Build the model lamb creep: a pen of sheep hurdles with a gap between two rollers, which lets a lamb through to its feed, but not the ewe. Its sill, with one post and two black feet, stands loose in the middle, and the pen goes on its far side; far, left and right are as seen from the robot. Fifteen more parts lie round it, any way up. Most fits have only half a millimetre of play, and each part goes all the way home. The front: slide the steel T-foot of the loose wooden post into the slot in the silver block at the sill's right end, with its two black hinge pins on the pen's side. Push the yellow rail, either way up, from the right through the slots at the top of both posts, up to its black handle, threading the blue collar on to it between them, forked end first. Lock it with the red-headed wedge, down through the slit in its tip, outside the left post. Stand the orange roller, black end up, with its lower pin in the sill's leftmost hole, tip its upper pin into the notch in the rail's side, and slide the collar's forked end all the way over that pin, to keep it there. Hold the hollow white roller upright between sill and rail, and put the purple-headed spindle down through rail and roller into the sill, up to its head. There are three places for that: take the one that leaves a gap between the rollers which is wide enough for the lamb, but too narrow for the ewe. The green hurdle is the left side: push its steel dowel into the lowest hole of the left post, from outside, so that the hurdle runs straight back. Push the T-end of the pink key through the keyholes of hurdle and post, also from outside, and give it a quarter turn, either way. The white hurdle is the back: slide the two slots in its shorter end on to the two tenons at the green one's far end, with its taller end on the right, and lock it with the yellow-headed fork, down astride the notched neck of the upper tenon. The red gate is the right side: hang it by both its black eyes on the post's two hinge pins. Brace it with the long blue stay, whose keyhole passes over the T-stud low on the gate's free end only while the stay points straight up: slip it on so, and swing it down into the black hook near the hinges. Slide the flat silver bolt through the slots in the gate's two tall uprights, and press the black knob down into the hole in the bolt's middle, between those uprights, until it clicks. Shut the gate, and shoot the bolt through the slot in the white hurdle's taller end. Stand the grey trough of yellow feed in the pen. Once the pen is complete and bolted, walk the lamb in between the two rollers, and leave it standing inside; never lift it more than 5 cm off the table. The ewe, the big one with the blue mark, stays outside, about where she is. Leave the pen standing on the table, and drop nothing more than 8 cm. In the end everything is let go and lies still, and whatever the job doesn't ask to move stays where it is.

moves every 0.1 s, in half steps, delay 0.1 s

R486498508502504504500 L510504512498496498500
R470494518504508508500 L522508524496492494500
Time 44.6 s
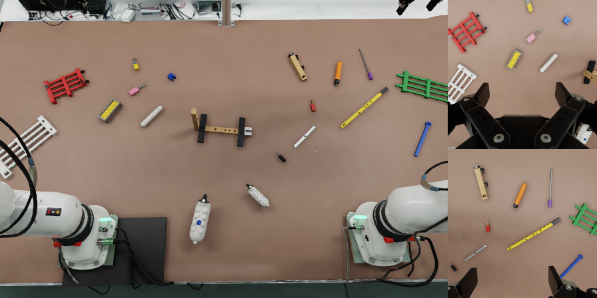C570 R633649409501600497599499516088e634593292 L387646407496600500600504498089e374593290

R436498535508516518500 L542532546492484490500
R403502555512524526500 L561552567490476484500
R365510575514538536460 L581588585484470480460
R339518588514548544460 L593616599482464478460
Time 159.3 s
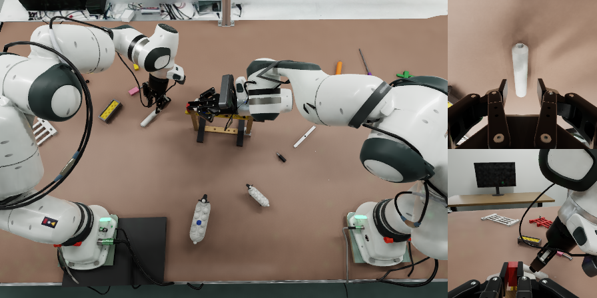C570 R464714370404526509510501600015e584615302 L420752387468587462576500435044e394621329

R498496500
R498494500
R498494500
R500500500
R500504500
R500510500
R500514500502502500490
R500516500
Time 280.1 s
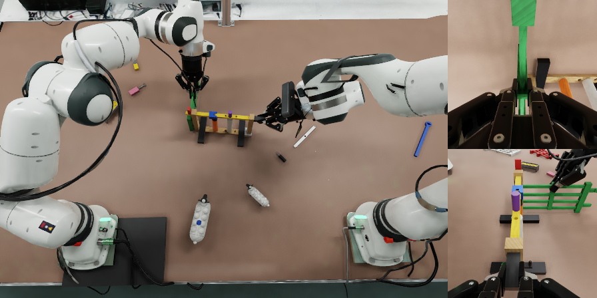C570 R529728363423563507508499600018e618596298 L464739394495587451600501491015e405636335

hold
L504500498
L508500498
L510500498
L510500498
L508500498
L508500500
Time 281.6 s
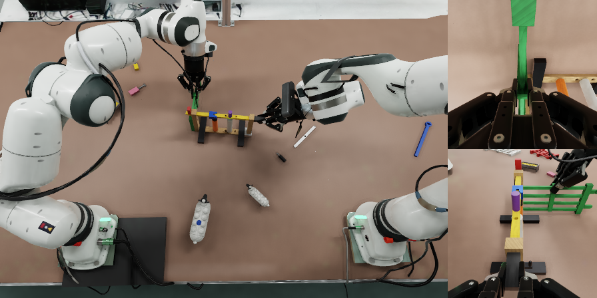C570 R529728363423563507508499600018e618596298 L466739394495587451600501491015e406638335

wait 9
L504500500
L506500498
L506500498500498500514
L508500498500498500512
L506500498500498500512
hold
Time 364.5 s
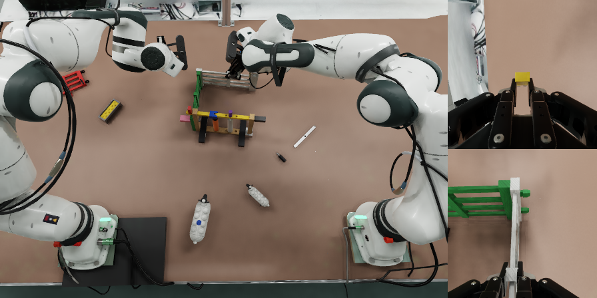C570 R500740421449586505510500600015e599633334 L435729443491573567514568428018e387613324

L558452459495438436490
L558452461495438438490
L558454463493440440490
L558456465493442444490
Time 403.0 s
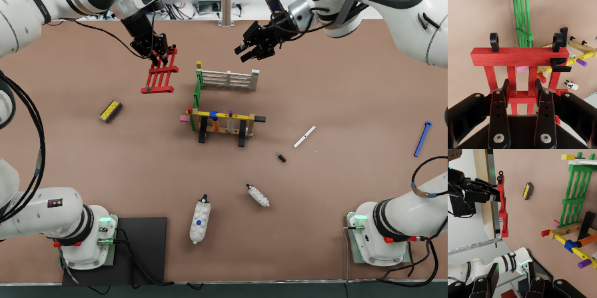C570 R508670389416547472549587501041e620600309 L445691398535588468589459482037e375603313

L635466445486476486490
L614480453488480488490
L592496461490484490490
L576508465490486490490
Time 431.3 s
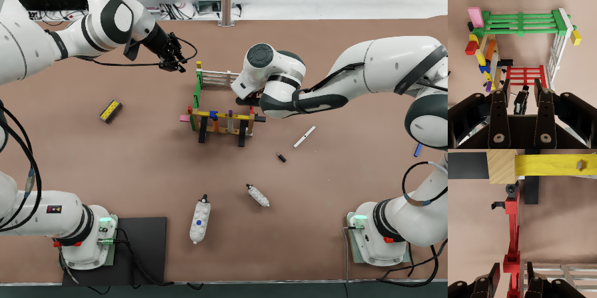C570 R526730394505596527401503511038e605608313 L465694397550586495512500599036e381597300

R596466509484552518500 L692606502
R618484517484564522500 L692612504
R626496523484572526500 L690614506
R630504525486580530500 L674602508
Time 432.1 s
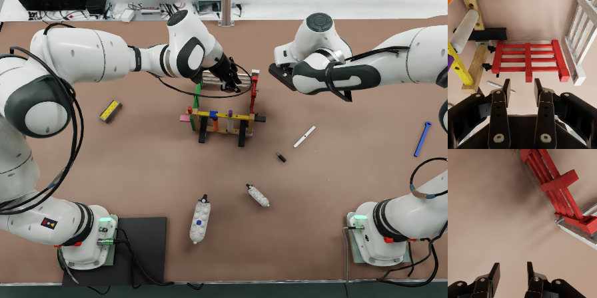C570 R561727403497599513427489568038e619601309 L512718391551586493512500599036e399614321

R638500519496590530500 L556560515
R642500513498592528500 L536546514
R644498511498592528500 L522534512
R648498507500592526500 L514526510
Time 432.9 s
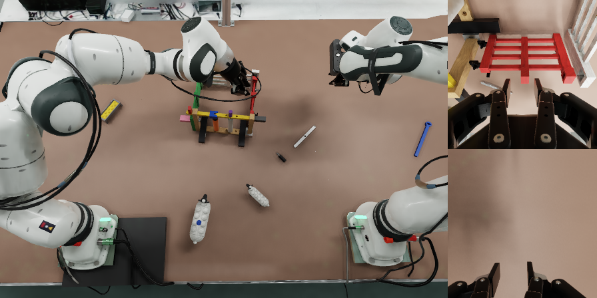C570 R609730410484597519510482598038e631597304 L520724393552585494512500599036e405621324

R658498474504592522500 L510516504
R658500464504592522500 L506510504
R658500456504592520500 L502504502
R659502444504592520500
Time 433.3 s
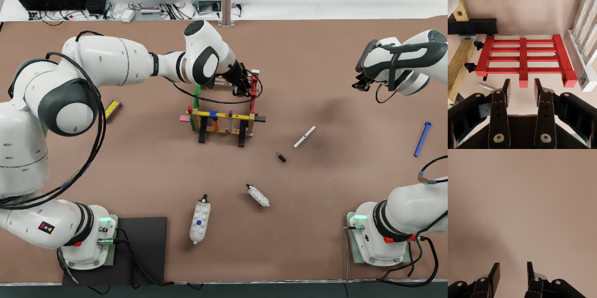C570 R634732406485595527553484584038e635595301 L522727393552585494512500599036e407623325

R657502435504592518500 L496496500
R653506421506594518500 L496494500
R651506413506594516500 L496496498
R645510399506592516500 L496496498
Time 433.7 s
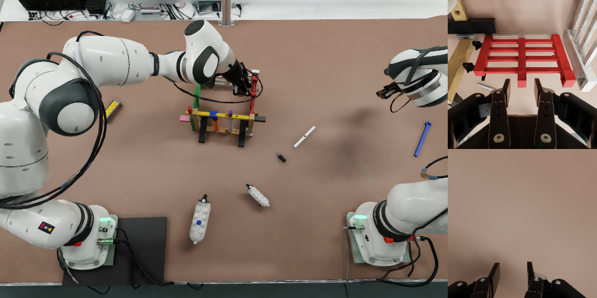C570 R660735396492594534585488551038e639594298 L522727394552585494511499599036e407623325

R641512389504592516500 L496498496
R633516377504590514500 L496498496
R627518367504590512500 L496498496
R607522365504584510500 L496498496
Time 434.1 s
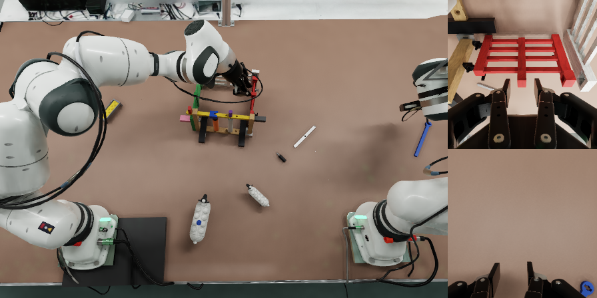C570 R683739378503593536600494507038e642594296 L522727394552585495511499599036e407623325

R591524365502580510500 L496498496
R569524383502568508500 L496498496
R553526399502558506500 L496498496
R537530422502548504500 L496498496
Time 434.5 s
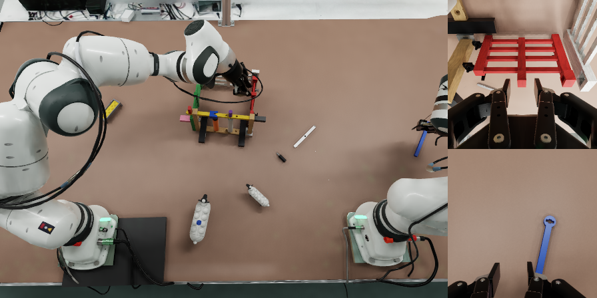C570 R697744357512594533595499468038e644594295 L522727394552585495511499599036e407623325

R527536440500540502500 L496498496
R522542468500528502500 L496500496
R524546494500518500500 L496500496
R524536512500510498500 L496500496
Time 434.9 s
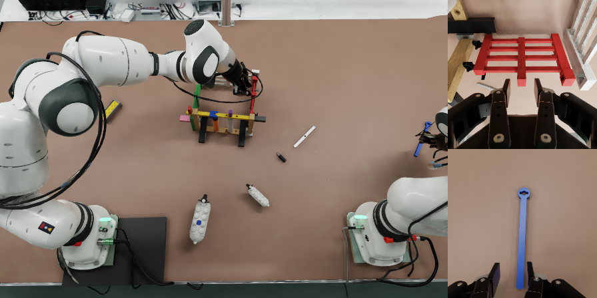C570 R699748346516594530587501451038e646595296 L522726394552585495511499599036e407623325

R520526522500506498500 L496500498
R514516524
R508510526
R506504524
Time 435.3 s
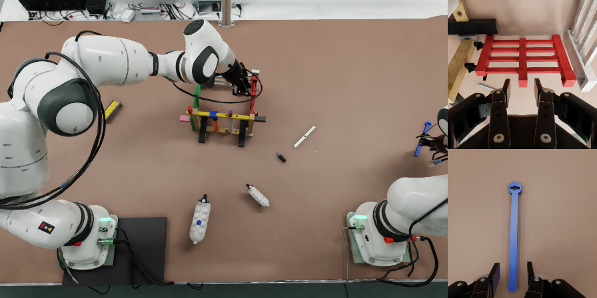C570 R701752345517594529586500449038e649596301 L521726393551586494512500599036e406623325

R506502524
R506502520
R504504512
R502506504
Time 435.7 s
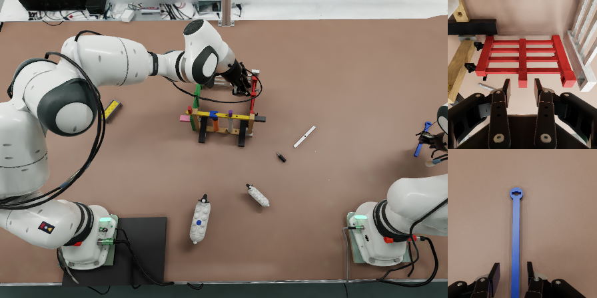C570 R701752347518594530586500448038e649597302 L521726393551586494512500599036e406623325

R500504500
hold
hold
hold
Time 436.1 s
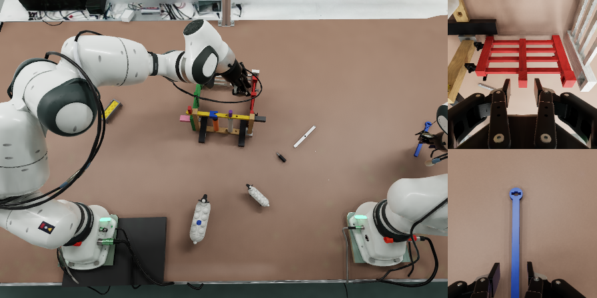C570 R702753348518594529585500448038e649598303 L521726393551586494512500599036e406623325

hold
L508510498
L514520498
L520530498
L526538498
L528540502
L530538508
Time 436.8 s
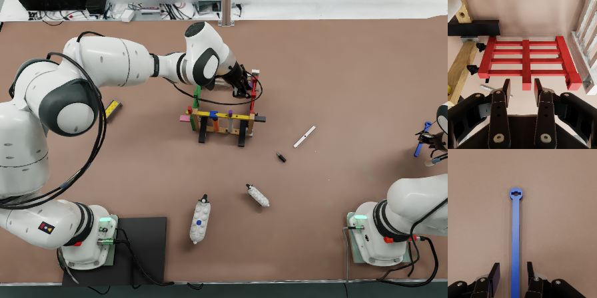C570 R702753348518594529585500448038e649598303 L522729391551586493512501599036e407623325

L528530514
L526522518
L522520518
L520520518
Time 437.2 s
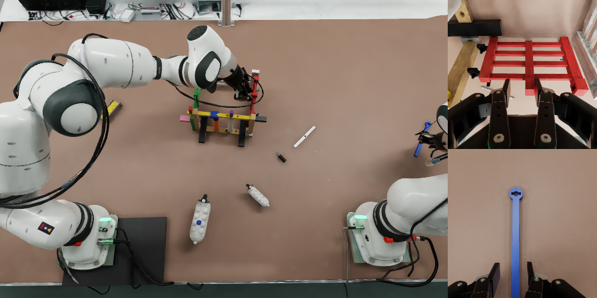C570 R702753348518594529585500448038e649598303 L523731391551586493513501599036e408625326

L522522518
L522522518
L520524518
L520524518
L518526518
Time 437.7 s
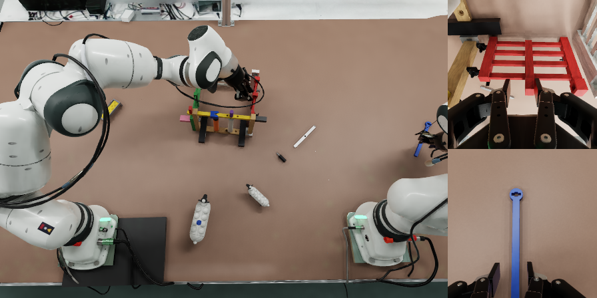C570 R702752348518594530585500448038e649597303 L523731390551586493513501599036e408625326

L518526518
L518526518
R498502496 L520528518
R498502496 L518528518
L518528518
L518528518504498498464
L518528518504498498464
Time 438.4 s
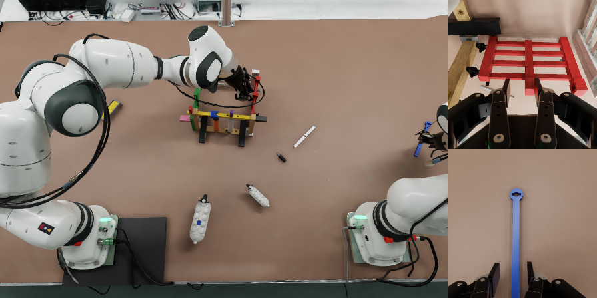C570 R701752348518594530585500448038e649597303 L524731391551586493513501599035e408625326

L518528516504498500466
L514530502500500502484
L512522504
L510508512
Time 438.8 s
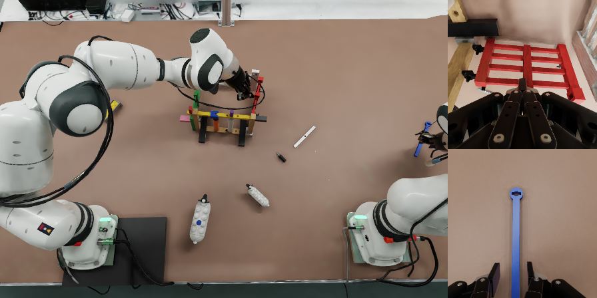C570 R701752348518594530585500448038e649597303 L525734391551586494512500599000e410627327

L506496512
L504488510
L500488504
L500492500
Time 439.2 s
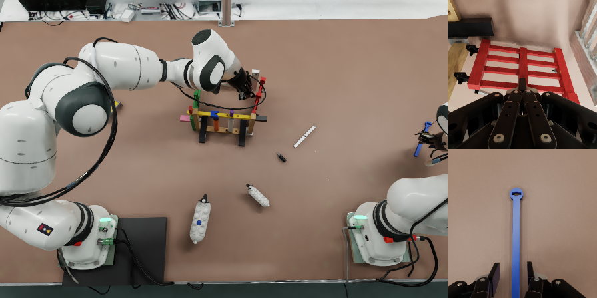C570 R701753348518594530585500448038e649597303 L526735393551586495512499599000e411629327

L496496496
L496498494
L496500496
L496498496
L494498496
L494498496
L494498496
L494498496
L494498496
L494500496
L496500496
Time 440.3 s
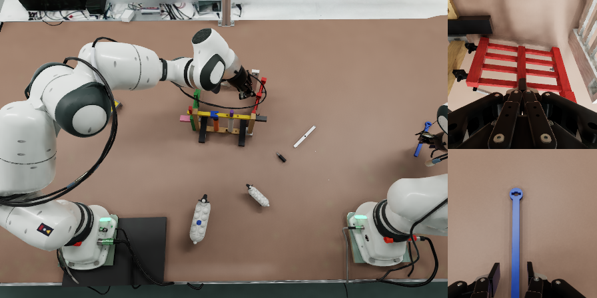C570 R701752348518594530585500448038e649597303 L526734393552586495512499599000e411629327

L496500496
hold
hold
hold
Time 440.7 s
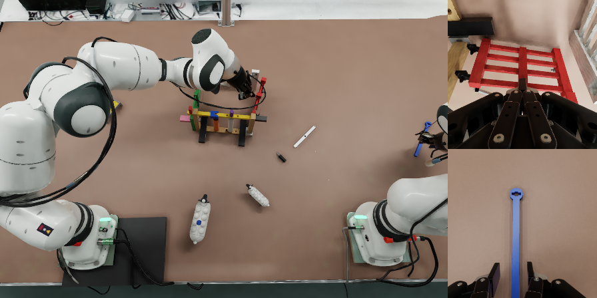C570 R701752348518594530585500448038e649597303 L526734393551586495512499599000e411628327

hold
hold
L502500500500500498540
L502500500500500498540
L502500500500500498540
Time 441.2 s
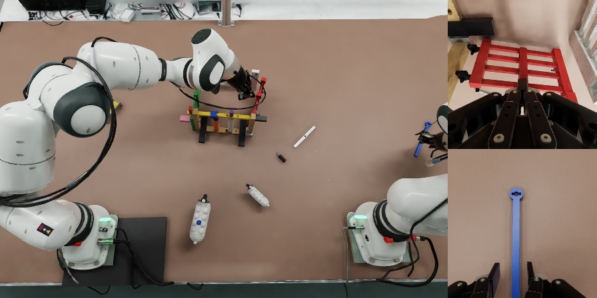C570 R701752348518594530585500448038e649597303 L526734393551586495512499599009e411628327

L502500502500500498530
L502500502500500498516
hold
hold
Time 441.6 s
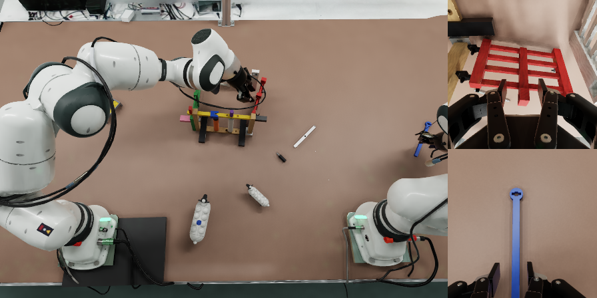C570 R701752348518594530585500448038e649597303 L526734393551586495512499599046e411628327

hold
hold
hold
hold
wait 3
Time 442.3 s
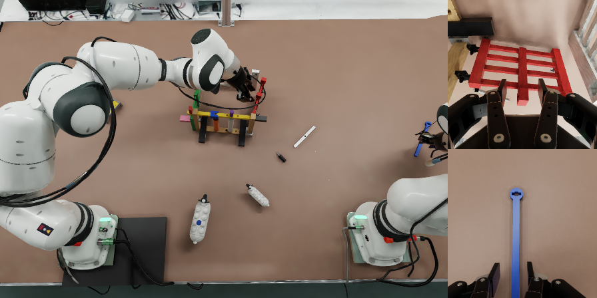C570 R701752348518594530585500448038e649597303 L526734393551586495511499599046e410628327

hold
L508502500500514502500
L514504500500526504500
L518504502500534506500
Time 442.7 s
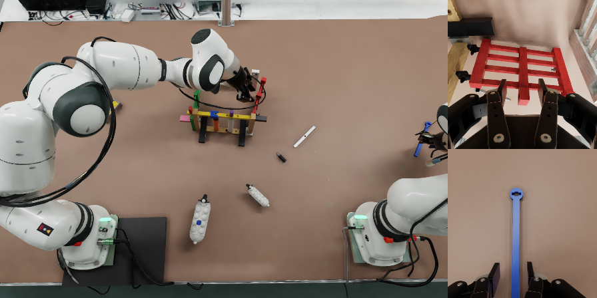C570 R701752348518594530585500448038e649597303 L526734392551586494514499599046e411628327

L524504510500534508500
L526508514502524506500
L526512514502514506500
L524516510504508504500
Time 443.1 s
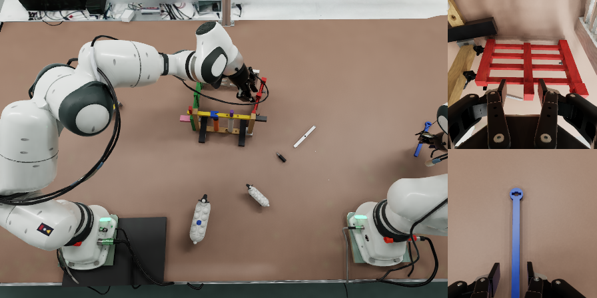C570 R701752348518594530585500448038e649597303 L528733391549586486528500596046e412631328

L522516506504506506500
L518512506504506506500
L518510506504504506500
L512510508502504506500
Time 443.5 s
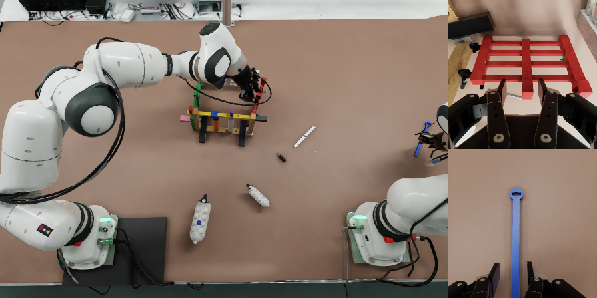C570 R701752348518594530585500448038e649597303 L530734391549586485530499596046e413633329

L508510510502502506500
L504510510502502508500
L502510510502502508500
L502510510502502508500
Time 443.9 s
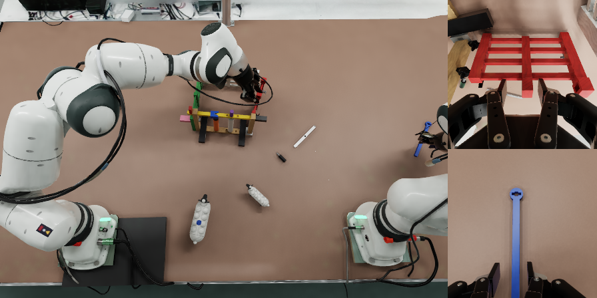C570 R701752348518594530585500448038e649597303 L531734391549586485530499595046e414634329

L502510510504502508500
L502508510502500506500
L502506508
L500504506
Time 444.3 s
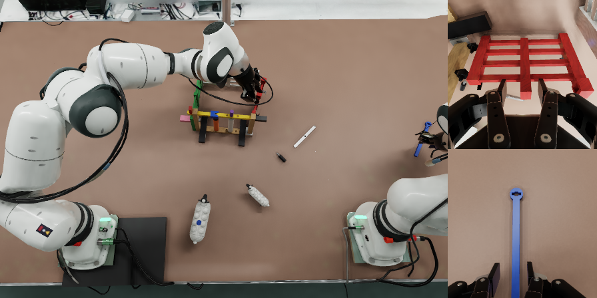C570 R701752348518594530585500448038e649597303 L532735391547587485532499595046e414636329

L500502504
hold
hold
hold
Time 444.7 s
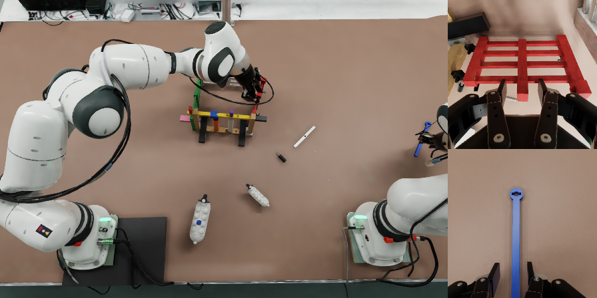C570 R701752348518594530585500448038e649597303 L532735392546587485531499595046e415637329

hold
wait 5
L496498498500500500460
L496498498500500500460
L496498498500500500460
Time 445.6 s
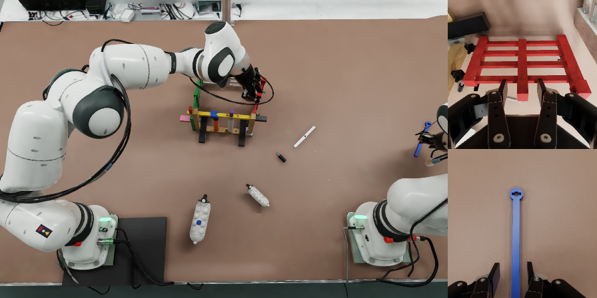C570 R701752348518594530585500448038e649597303 L532735392546587485531499595035e415637329

L496502498500500500474
L496504498500500500485
L496504498500500500485
L496504498500500500485
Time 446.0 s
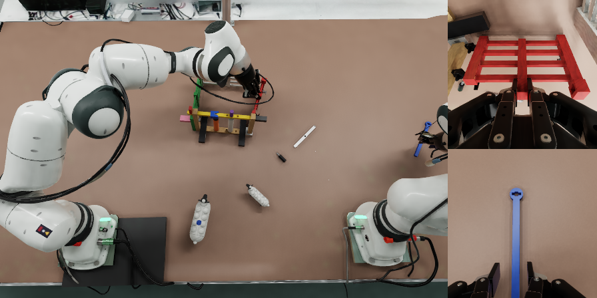C570 R701752348518594530585500448038e649597303 L532735392546587485531499595015e415636329

L496504498
L496504498
L496504498
L498504498
L492504500500492500490
L486504502500486500490
L480502502500478500490
L476502502500474500490
L474502502500474500490
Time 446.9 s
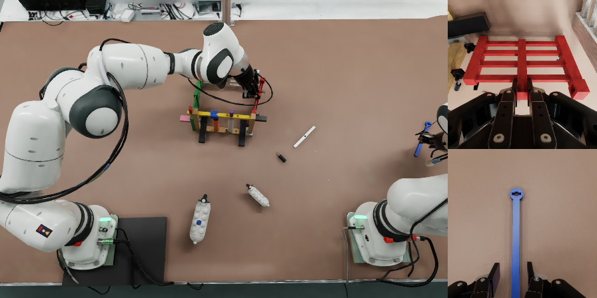C570 R701752348518594530585500448038e649597303 L531735393547587489525499597015e414634329

L474502502498474500490
L480502500498482500490
L486502498498488500490
L492502496498494500490
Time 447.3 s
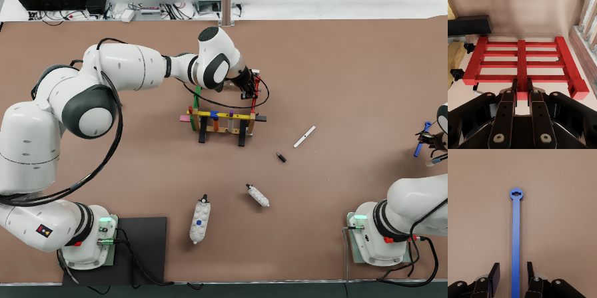C570 R701752348518594530585500448038e649597303 L528735393548588494514498599015e413631327

L496502496
L496502496
L498502496
L498502496
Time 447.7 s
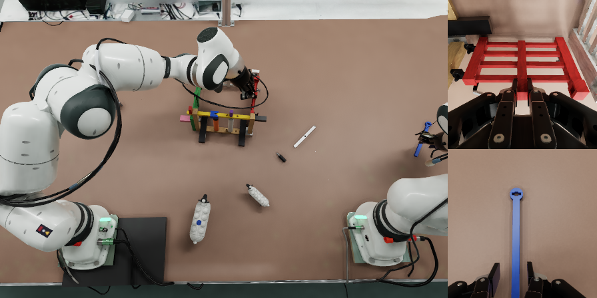C570 R701752348518594530585500448038e649597303 L528735393548587495513499599015e413630327

L498502496
L500502496
L500502496
L500502496
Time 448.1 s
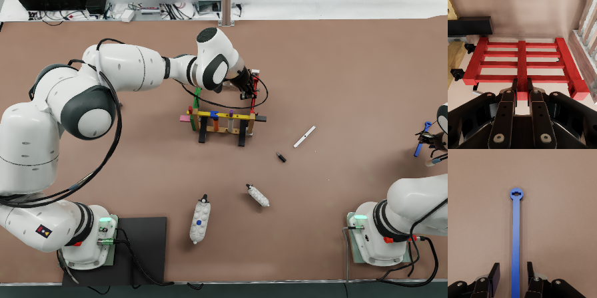C570 R701752348518594530585500448038e649597303 L527735393548587495512499599015e413630326

L500502496
L500502496
L500502496
R500510502 L500502496
R502522504 L502502496
R502532504 L502502496
R504544504 L500502496
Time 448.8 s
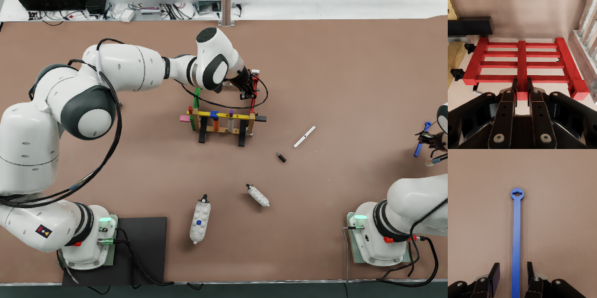C570 R701753348518594530586500449038e649597303 L527735393548587495512499599015e413630326

R506548504 L502502496
R510548508 L500502496
R510542510 L500502496
R508534512 L500502496
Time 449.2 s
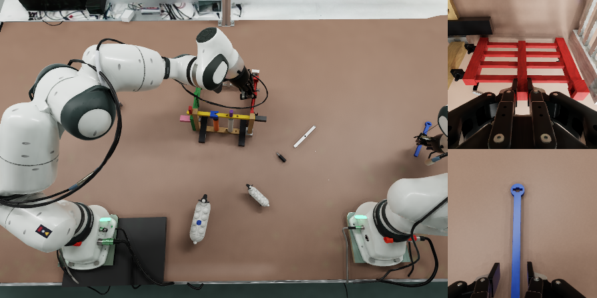C570 R701756347517593532586501449038e650599305 L527735393548587495512499599015e413630326

R508528510 L500502496
R506524510 L500502496
R508522508 L500502496
R508522508 L500502496
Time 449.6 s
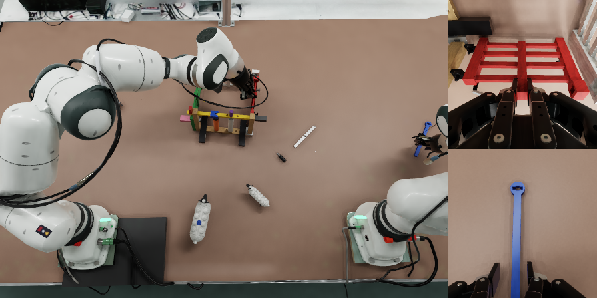C570 R701758348517594531586501449038e651600308 L527735393548587495512499599015e413630326

R508522508 L500502496
R508524508 L500502496
R506524508 L500502496
R506524508 L500502496
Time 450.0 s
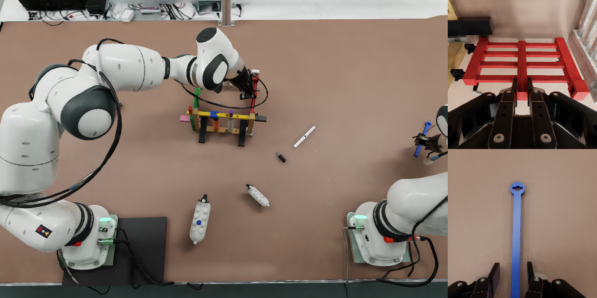C570 R701758348517593531586501449038e651600308 L527735393548587495512499599015e413630326

R506524506 L500502496
R508524506 L500502496
R508524506 L500502496
R508522508 L500502496
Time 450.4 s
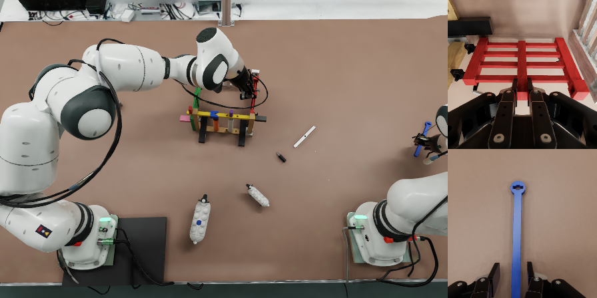C570 R701758348517594531586501449038e651600309 L527735393548587495512499599015e413630326

R508520508498504498462 L500502496
R508520508498504498462 L500502496
R506520506498504498462 L500502496
R506520504496502498477 L500502496
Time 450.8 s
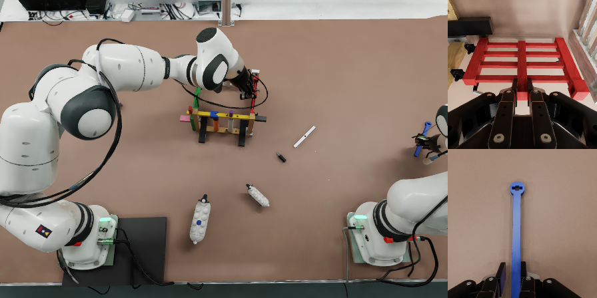C570 R701759348517593531586501448015e651601309 L527735393548587495512499599015e413630326

R504516502496500500492 L500502496
R502510502 L500502496
R500510498 L500502496
R500510496 L500502496
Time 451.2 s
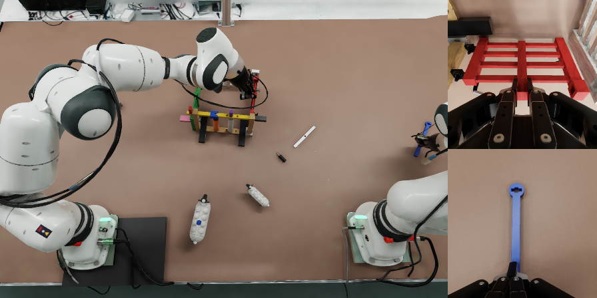C570 R702760349518593531586500448000e650602311 L527735393548587495512499599015e413630326

R498510494 L500502496
R498510494 L500502496
R498510494 L500502496
R498510494 L500502496
R498510494 L500502496
R498510494 L500502496
R498510494 L500502496
R498510494 L500502496
R498510494 L500502496
R498510494 L500502496
R498510494 L500502496
R498510494 L500502496
R498510494 L500502496
R498510494 L500502496
R498510494 L500502496
R498510494 L500502496
R498510494 L500502496
R498510494498502502534 L500502496
R498510494498502502534 L500502496
R498510494498502502534 L500502496
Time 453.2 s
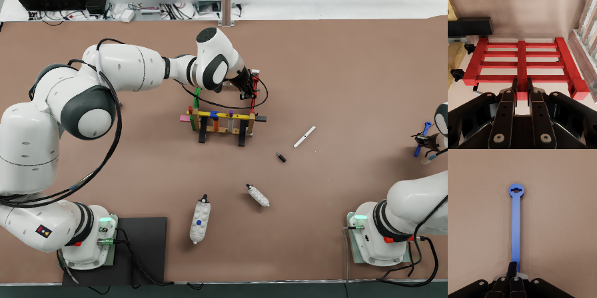C570 R702760350519593531586500448006e651602312 L527735393548587495512499599015e413630326

R496510492498502502522 L500502496
R496508494498502502510 L500502496
L500502496
R500494504 L500502496
